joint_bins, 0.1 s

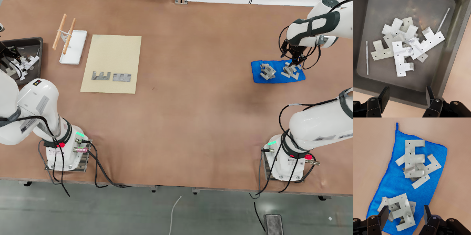R joints 7 0 -12 -146 0 147 56, 449 -565 119, -1 0 -100, -87 -49 1, 63. L joints 64 3 -23 -142 3 146 13, 352 848 122, 0 0 -100, 45 -89 0, 64. Camera -285 1 1067, 37 0 -93, 4 -100 2

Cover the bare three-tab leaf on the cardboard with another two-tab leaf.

127 128 129 128 128 128 128 181 128 129 129 129 128 127 126 181
